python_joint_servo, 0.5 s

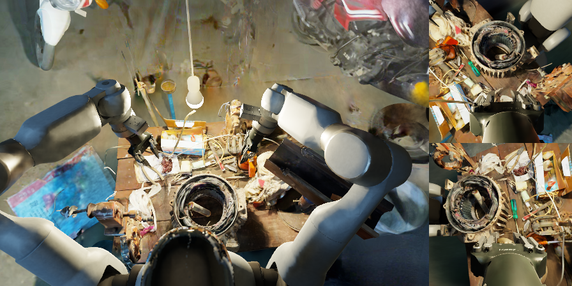R joints -103 -72 46 94 89 -15 -62, 423 -155 275, -17 28 -94, 97 -13 -22, 37. L joints 100 55 -59 -99 -60 -7 73, 392 158 324, -18 -25 -95, -82 57 1, 40. Camera -2 -31 1217, 46 -2 -89, -2 -100 2
right.servo_j([-1.801, -1.251, 0.805, 1.643, 1.555, -0.267, -1.075])
right.gripper.move(0.037)
left.servo_j([1.745, 0.967, -1.028, -1.721, -1.041, -0.115, 1.268])
left.gripper.move(0.040)

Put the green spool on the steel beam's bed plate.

right.servo_j([-2.185, -1.404, 0.993, 1.359, 1.498, -0.307, -1.100])
